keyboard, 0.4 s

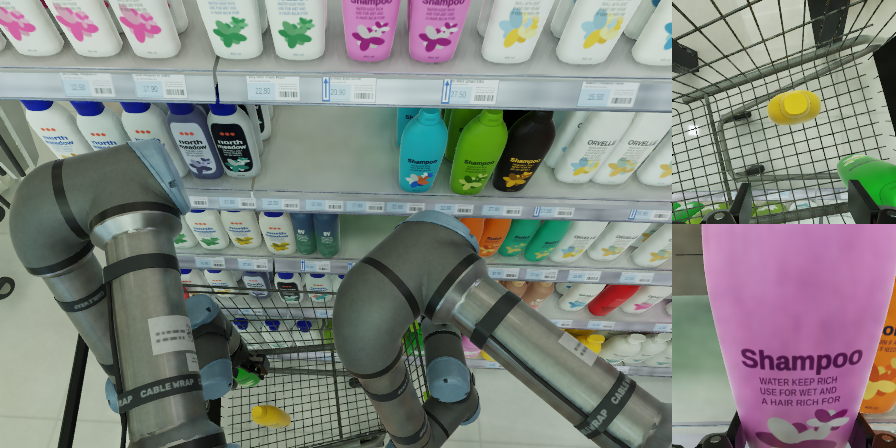R 201 989 474, 5 37 93, 100 0 -6, 69. L -241 1162 274, 17 97 -17, -97 19 12, 68. Camera 749, -2 85 52, 100 2 0

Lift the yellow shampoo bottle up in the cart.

R> x39 L> d1 f9 s16 q3 x1
